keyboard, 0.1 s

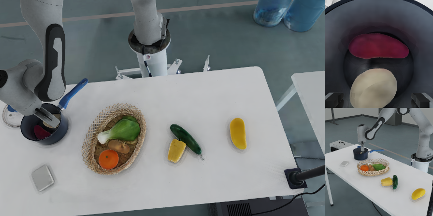R -536 811 375, 0 100 0, -84 0 54, 78. Camera 895, -5 89 45, 100 5 0

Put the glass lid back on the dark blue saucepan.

> a4 r21 w2
